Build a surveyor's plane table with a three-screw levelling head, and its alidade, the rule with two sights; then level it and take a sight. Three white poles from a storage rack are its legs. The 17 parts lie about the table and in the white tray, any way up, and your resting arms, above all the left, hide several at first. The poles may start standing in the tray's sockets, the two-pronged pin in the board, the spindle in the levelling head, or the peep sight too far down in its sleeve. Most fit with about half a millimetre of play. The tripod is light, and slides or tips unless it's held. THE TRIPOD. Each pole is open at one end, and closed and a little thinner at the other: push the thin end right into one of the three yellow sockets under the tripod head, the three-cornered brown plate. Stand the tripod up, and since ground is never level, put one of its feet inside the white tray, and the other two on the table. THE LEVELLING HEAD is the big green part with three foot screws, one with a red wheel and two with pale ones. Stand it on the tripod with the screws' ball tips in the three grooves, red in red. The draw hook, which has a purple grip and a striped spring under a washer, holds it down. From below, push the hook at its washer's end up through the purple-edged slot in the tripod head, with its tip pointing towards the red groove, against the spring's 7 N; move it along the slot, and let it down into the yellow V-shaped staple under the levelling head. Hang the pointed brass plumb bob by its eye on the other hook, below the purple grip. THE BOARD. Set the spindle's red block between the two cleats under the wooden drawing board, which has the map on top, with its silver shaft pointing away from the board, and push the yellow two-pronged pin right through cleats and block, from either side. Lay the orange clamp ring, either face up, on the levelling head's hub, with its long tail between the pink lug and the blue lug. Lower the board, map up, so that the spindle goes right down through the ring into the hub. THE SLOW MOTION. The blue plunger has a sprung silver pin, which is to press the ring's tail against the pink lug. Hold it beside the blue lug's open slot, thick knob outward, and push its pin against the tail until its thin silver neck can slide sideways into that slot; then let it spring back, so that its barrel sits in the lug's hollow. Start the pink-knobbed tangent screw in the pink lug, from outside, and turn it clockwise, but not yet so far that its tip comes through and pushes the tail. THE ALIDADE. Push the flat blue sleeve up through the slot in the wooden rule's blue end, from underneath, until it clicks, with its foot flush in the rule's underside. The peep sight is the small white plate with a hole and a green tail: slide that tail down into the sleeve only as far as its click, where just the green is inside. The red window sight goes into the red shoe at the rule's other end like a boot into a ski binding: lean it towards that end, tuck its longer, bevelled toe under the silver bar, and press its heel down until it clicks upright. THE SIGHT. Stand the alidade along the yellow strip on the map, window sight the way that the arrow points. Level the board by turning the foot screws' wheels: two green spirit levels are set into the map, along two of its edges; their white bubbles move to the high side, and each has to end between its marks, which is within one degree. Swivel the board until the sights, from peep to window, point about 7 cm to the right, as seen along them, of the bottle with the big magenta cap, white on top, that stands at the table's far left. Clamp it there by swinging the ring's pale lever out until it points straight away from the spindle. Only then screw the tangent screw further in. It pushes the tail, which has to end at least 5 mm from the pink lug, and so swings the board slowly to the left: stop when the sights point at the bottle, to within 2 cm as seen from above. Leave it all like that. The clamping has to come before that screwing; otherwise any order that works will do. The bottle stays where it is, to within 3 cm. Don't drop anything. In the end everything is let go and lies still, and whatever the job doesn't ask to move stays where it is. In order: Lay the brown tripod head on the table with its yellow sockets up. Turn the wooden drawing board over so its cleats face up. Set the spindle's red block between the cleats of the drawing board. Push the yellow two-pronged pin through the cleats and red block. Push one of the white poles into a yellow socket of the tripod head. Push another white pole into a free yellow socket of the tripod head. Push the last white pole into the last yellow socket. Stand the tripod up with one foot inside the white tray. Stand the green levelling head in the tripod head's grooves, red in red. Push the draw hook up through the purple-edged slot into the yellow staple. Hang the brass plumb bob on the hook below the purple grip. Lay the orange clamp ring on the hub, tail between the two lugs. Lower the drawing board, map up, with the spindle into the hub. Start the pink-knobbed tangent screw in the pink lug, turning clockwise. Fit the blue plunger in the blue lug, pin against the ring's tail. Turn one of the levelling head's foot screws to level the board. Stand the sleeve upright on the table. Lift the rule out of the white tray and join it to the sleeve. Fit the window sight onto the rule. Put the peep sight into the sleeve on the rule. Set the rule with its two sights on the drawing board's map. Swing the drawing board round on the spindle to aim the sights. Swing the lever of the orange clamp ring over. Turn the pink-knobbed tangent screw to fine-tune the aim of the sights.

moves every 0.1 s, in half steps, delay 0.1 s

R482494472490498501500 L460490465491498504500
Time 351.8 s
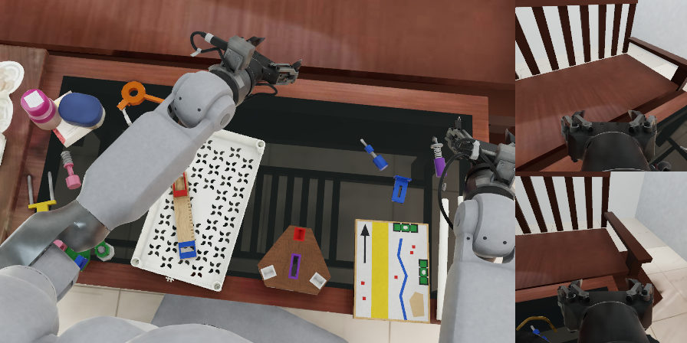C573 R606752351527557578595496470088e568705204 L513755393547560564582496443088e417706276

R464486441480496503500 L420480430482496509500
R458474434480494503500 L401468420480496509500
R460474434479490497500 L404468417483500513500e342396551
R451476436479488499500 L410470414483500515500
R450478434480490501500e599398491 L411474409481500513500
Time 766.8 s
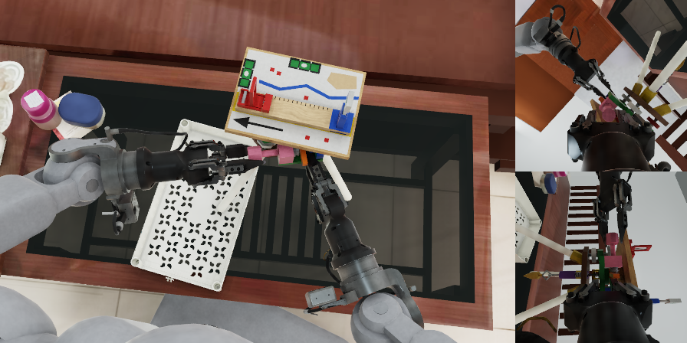C573 R519724328463498593501400499022e600679203 L502718324599500512492568572042e368675263

R501508498 L499500504
R501506498
R500506498
R500504498
R500504498
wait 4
R506500482 L481500499
R512500466 L460500496
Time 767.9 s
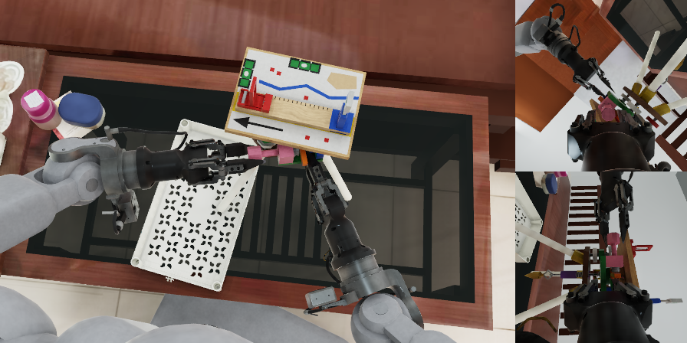C573 R520725328463499593501400499023e601679202 L501718324599500512491568573043e367674263

R517500452 L442506490
R517496452 L440508491
R514498457 L447510493
R504496476 L470508495
R503496481 L474508494
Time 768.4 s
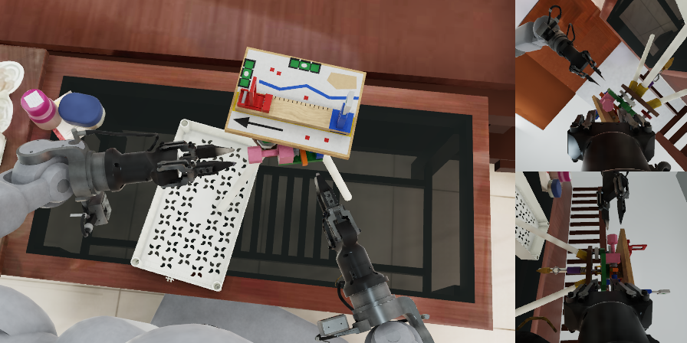C573 R524725317463499593501400500023e603674195 L489718323599499512492568573043e362666262

R507494480 L471504493
R509498477 L470506495
R504496483 L476506496
R502496485 L481506497
R503496487 L483506496
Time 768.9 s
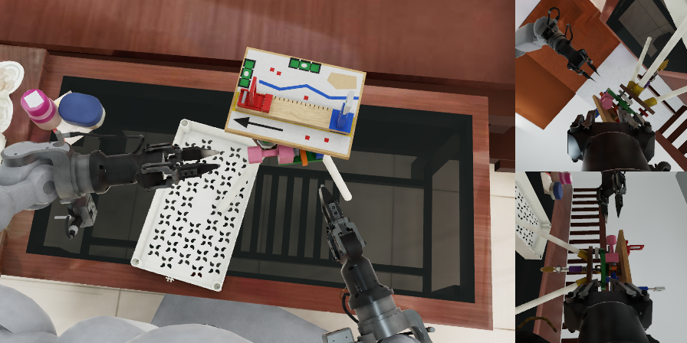C573 R526725312463499593501400499023e604672192 L483718322599499512492568573043e360663262

R503498487e497498482 L483504496
R503496487e497498482 L483504496
R506496490 L483504498
R503494497 L489506499
R500494500 L495506497
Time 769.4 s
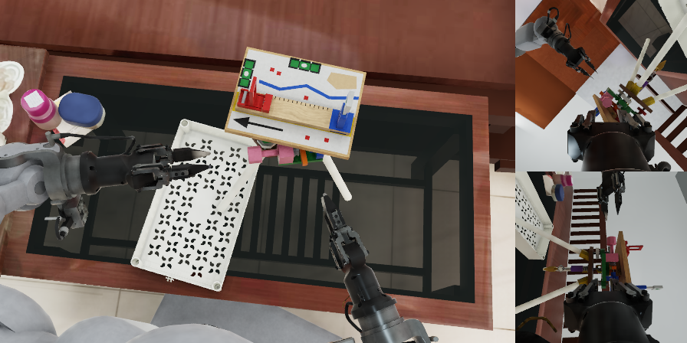C573 R527726309463500593501400500023e604671189 L480718322599500512491568573043e359660261

R500494502 L497504497e498494507
R500494502 L497504497e498494507
R500496502 L499504496
hold
hold
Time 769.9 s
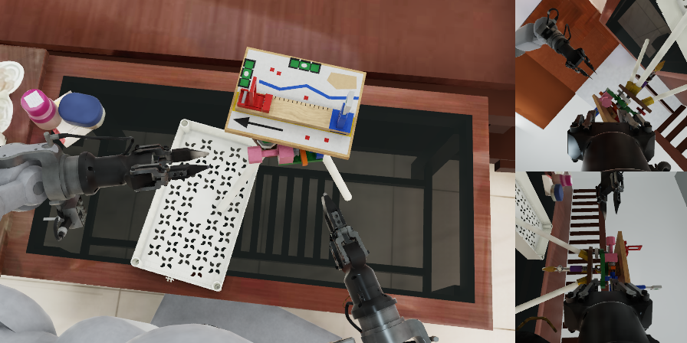C573 R527725309463499593501400499023e604671189 L479718322599500512491568573043e359659262

hold
hold
hold
hold
hold
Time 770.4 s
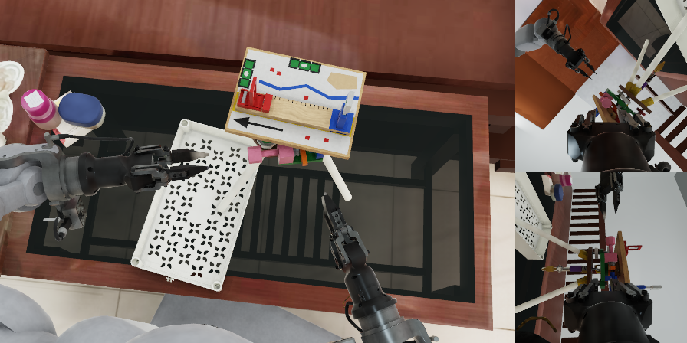C573 R527725309463499593501400499023e604671189 L479718321599500512491568572043e359659262

hold
hold
hold
hold
hold
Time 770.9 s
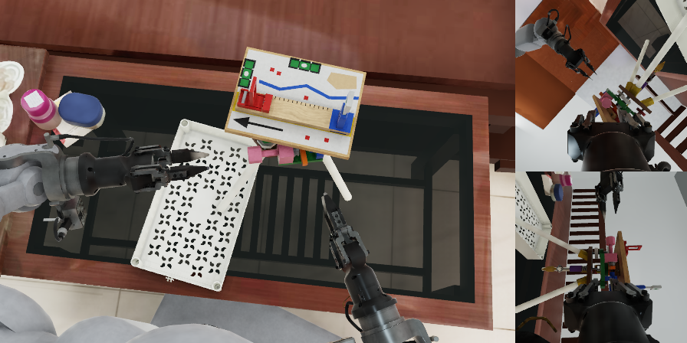C573 R527725309463499593501400499023e604671189 L479718321599500512491568573043e359659262

done
